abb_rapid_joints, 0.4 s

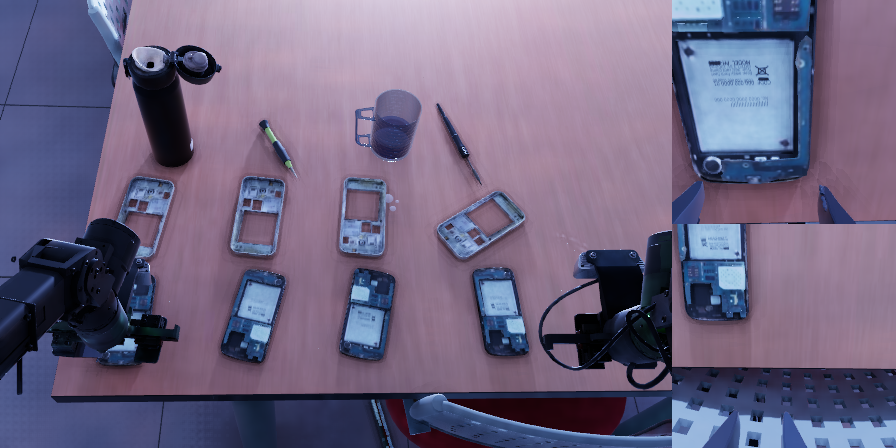R joints -20 71 61 -64 -4 -15, 240 -378 140, 25 -2 -97, -8 -100 0, 19. L joints -18 105 73 -56 -1 -8, 315 206 32, 0 0 -100, -15 -99 0, 57. Camera 1 4 868, 51 -10 -86, -10 -99 6
T_ROB_R: MoveAbsJ [-19.9,70.9,60.9,-63.9,-4.2,-14.7], vmax, fine, tool0;
T_ROB_R: g_MoveTo 18.9;
T_ROB_L: MoveAbsJ [-17.7,104.9,72.5,-55.7,-1.5,-8.2], vmax, fine, tool0;
T_ROB_L: g_MoveTo 57.0;

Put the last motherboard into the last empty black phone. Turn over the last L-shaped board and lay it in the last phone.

T_ROB_R: g_MoveTo 19.4;
T_ROB_L: MoveAbsJ [-10.9,94.5,72.2,-65.5,-1.3,-1.6], vmax, fine, tool0;
T_ROB_L: g_MoveTo 56.7;
